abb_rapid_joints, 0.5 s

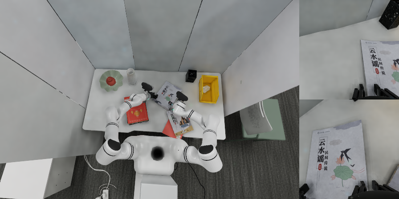R joints 44 105 -135 -76 -147 -67 275, 386 -131 30, 32 2 -95, -52 -83 -19, 19. L joints -51 -110 131 44 112 30 -179, 472 21 31, 41 -43 -80, -52 -83 18, 23. Camera 16 49 1310, 30 1 -95, 6 -100 0
T_ROB_R: MoveAbsJ [44.1,104.9,-135.2,-76.1,-147.5,-67.3,275.0], vmax, fine, tool0;
T_ROB_R: g_MoveTo 19.1;
T_ROB_L: MoveAbsJ [-50.7,-110.1,131.3,44.2,112.5,29.5,-179.2], vmax, fine, tool0;
T_ROB_L: g_MoveTo 23.5;

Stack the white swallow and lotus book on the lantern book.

T_ROB_R: MoveAbsJ [44.5,105.7,-135.1,-73.3,-146.5,-65.6,273.7], vmax, fine, tool0;
T_ROB_R: g_MoveTo 18.9;
T_ROB_L: MoveAbsJ [-52.0,-112.1,130.6,39.9,109.9,29.2,-176.3], vmax, fine, tool0;
T_ROB_L: g_MoveTo 23.6;
